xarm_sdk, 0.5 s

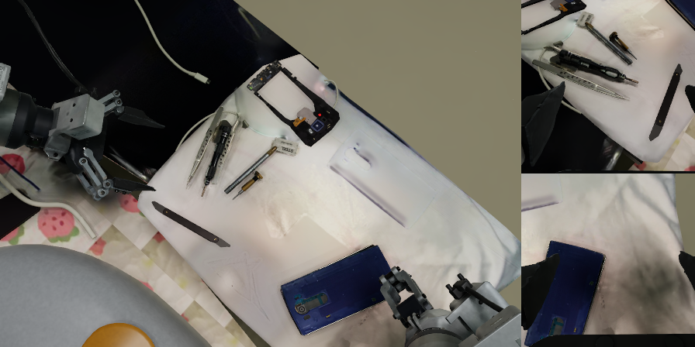R 412 -236 91, 39 2 -92, -16 -98 -9, 92. L 325 162 80, 47 -67 -57, -76 -64 13, 92. Camera 273 -80 771, 18 17 -97, 66 -75 -1
right.set_servo_cartesian([412.4, -236.1, 90.8, -174.5, -22.6, -11.1])
right.set_gripper_position(850)
left.set_servo_cartesian([324.5, 161.6, 80.1, 167.7, -54.0, -39.8])
left.set_gripper_position(850)

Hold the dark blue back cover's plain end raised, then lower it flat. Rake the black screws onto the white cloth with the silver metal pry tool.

right.set_servo_cartesian([415.8, -199.8, 73.4, -177.2, -10.2, -18.8])
left.set_servo_cartesian([292.1, 148.6, 61.4, 163.5, -55.0, -52.7])
